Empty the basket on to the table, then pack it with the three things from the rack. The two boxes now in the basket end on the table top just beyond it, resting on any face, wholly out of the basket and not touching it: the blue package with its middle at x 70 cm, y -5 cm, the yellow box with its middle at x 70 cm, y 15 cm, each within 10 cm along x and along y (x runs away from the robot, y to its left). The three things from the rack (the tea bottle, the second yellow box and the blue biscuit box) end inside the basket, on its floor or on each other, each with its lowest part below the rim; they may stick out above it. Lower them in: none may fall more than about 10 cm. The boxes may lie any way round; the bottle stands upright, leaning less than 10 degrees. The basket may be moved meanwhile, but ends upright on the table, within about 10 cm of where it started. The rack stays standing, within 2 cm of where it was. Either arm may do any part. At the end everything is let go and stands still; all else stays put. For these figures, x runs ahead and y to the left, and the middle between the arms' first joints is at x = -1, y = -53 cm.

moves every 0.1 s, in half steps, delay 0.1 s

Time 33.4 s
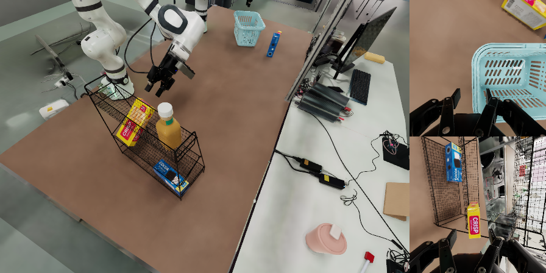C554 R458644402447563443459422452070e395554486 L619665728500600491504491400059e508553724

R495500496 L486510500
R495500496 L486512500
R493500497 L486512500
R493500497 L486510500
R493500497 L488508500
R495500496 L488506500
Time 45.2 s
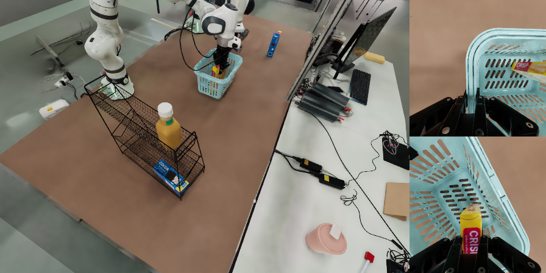C554 R541680499496600502555504417028e433567486 L559682549496600492454491412018e545579667

R507506481495504491490
R507506481495504491490
R507506481495504491490
R506506480495504491490
R506506480495504491490
R503506482496504493490
R502506485496504493490
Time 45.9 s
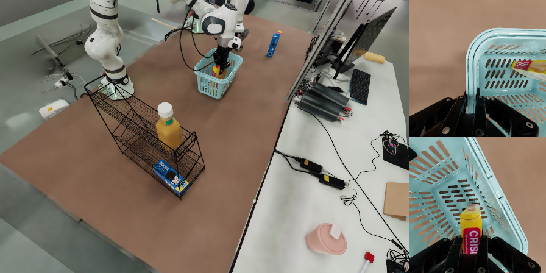C554 R542680499497600502555503417028e433567486 L559682549496600492454491412018e545579667

R502506485496504493490
R502506485497504495490
R501504490497504495522
R500500496497504495522
R500500496497504495522
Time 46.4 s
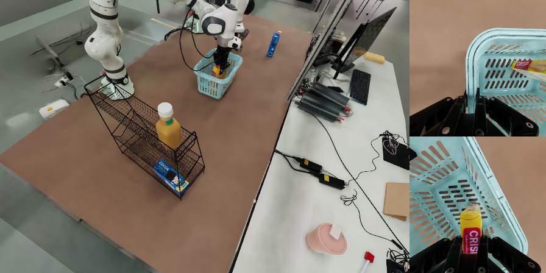C554 R542680499498600502555503417031e433567486 L559682549496600492454491412018e545579667

R499498498497504495515
R499498498497504495505
R498496497497506495500
R500484496497506495500
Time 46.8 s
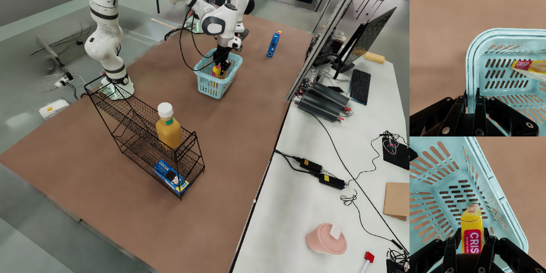C554 R542680499498600502556503417050e433567486 L559682549496600492454491412018e545579667

R499470494497506495500
R499432494497506495500
R497398495497506495500
R491370485496504500500
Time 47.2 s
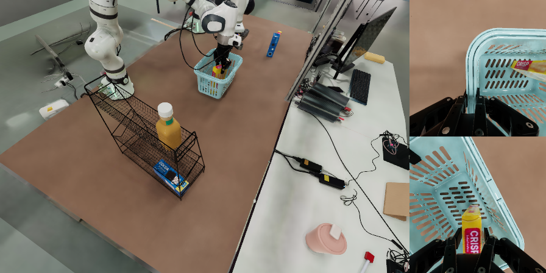C554 R543676499500600501556501417050e431566486 L559682549496600492454491412018e545579667

R484354474495502503500
R475382440493498507500
R468418407489492509500
R459464365483486515500
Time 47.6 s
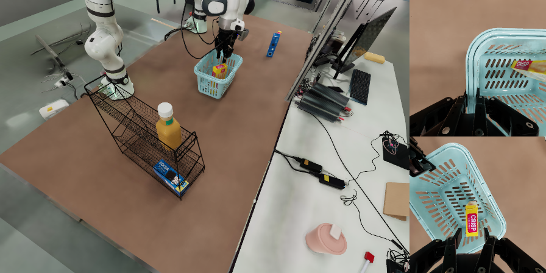C554 R541657496499600498556499417050e425562487 L559682549496600492454491412018e545579667

R455496337481480519500
R454512326478478521500
R453516325478478521500
R452516327478476521500
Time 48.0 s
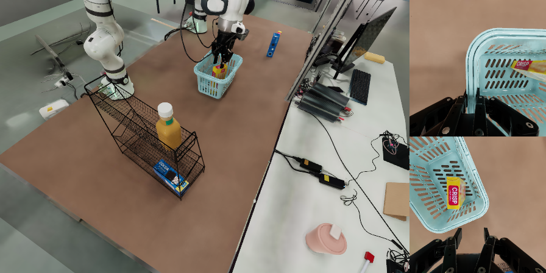C554 R535654473491599488564497423050e423561485 L559682549496600492454491412018e545579667

R451518330478476521500
R450518331478476521500
R450518331478476521500
R450518331478476521500
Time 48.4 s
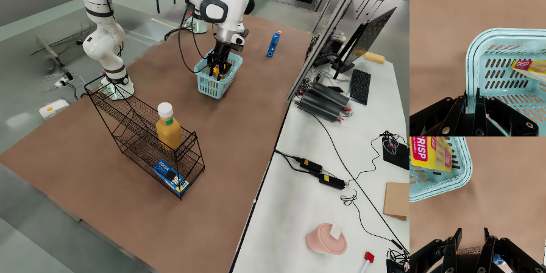C554 R529656447484596476573495431050e424562481 L559682549496600492454491412018e545579667

R450518331478476521500
R450518331478476521500
R452520332478476521500
R457522332478474518500
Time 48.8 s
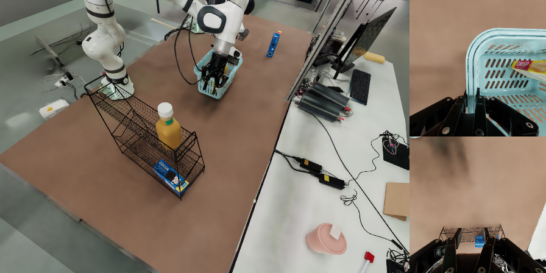C554 R521657422476590462580496441050e425563477 L559682549496600492454491412018e545579667

R461526331478474518500
R459538335479470515500
R459550339481470514500
R456570349481466512460
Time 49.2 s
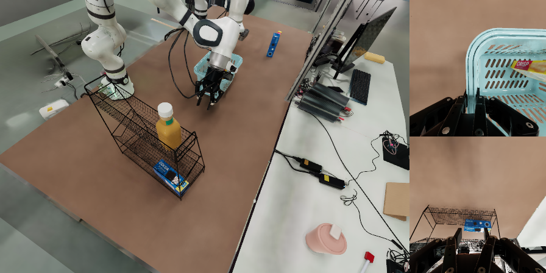C554 R514660397473582449587499451050e426564473 L559682549496600492454491412018e545579667

R454584357483464511460
R450602371486462508460
R449614383487462506463
R452614403490464504473
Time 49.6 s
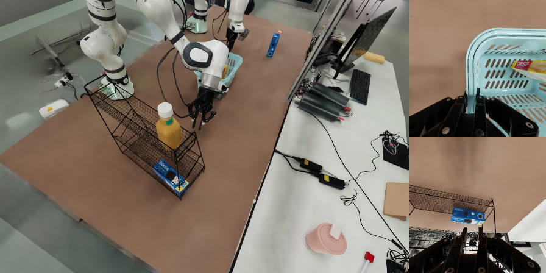C554 R506673372478574436595501469016e428567466 L559682549496600492454491412018e545579667

R458610420492468503483
R470584448496476498494
R482562467497484495500
R494536487499490494500
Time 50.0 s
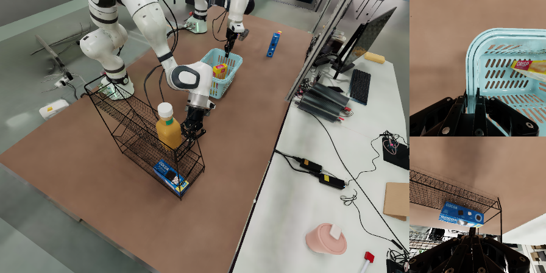C554 R500685361484570431598504482000e430570462 L559682549496600492454491412018e545579667

R501520497500496493500
R502512503500498493500
R502508503502498492500
R502508503502500492500
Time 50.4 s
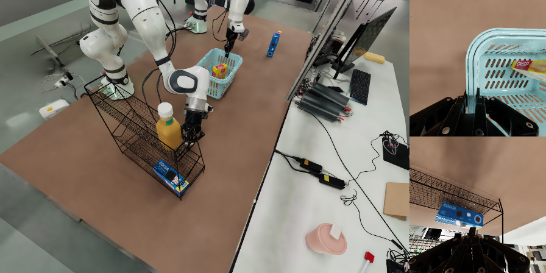C554 R500688360486570430599504485000e431571460 L559682549496600492454491412018e545579667

R500510504502500492500
R499508503500500493500
R499508503500500493500
R497518495501500494500
R496528486503500493500
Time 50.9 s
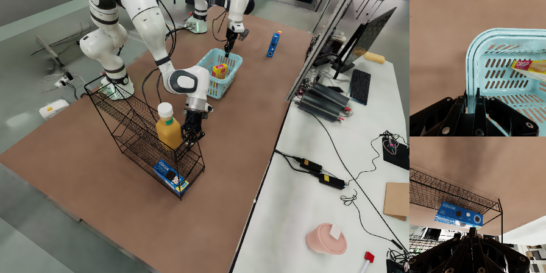C554 R500688360487570429599504485000e431571460 L559682549496600492454491412018e545579667

R492554460503500493500
R491576435502500492500
R490596412500500493500
R493608401500500493500
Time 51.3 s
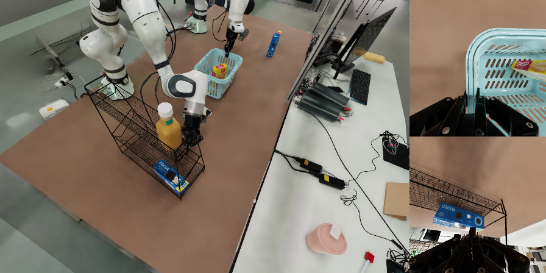C554 R498692355487570430599504485000e433574457 L559682549496600492454491412018e545579667

R496602402499502494500
R499592404497502492500
R503564418494502494500
R503540430491504494500
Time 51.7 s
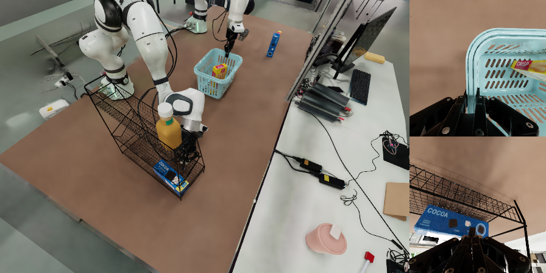C554 R495705342485570430599504484000e438583449 L559682549496600492454491412018e545579667

R503522444491508494500
R501512452491510494500
R495510458491516494500
R488508462492522495500
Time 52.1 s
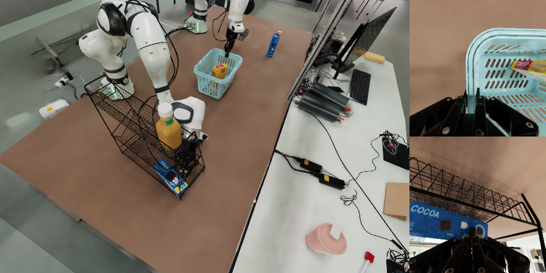C554 R494708335484567427598503481000e441589445 L559682549496600492454491412018e545579667

R484510467493526497500
R484512470493528497500
R484514477493528497500
R482516483495530496500
